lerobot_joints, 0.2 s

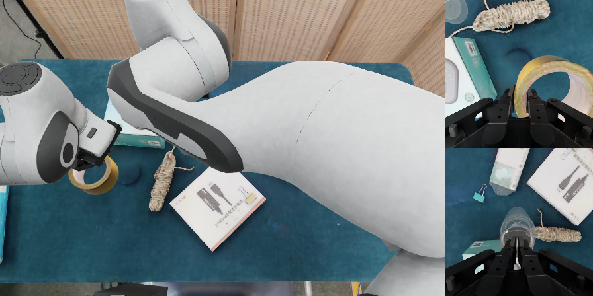R joints 13 20 27 -103 -10 119 89, 502 131 230, -2 -1 -100, -100 1 2, 3. L joints 0 -13 11 -155 4 142 69, 392 319 160, 0 0 -100, -95 30 0, 14. Camera 177 11 835, 36 2 -93, 10 -100 2
{"right_j1.pos": 12.8, "right_j2.pos": 19.9, "right_j3.pos": 27.4, "right_j4.pos": -102.9, "right_j5.pos": -10.0, "right_j6.pos": 119.4, "right_j7.pos": 89.4, "right_grip.pos": 3, "left_j1.pos": 0.3, "left_j2.pos": -13.4, "left_j3.pos": 10.7, "left_j4.pos": -155.3, "left_j5.pos": 4.4, "left_j6.pos": 142.2, "left_j7.pos": 69.4, "left_grip.pos": 16}

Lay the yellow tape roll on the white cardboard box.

{"right_j1.pos": 12.7, "right_j2.pos": 19.1, "right_j3.pos": 27.3, "right_j4.pos": -105.0, "right_j5.pos": -10.3, "right_j6.pos": 121.7, "right_j7.pos": 90.0, "right_grip.pos": 0, "left_j1.pos": 0.3, "left_j2.pos": -13.4, "left_j3.pos": 10.7, "left_j4.pos": -155.3, "left_j5.pos": 4.4, "left_j6.pos": 142.2, "left_j7.pos": 69.4, "left_grip.pos": 0}
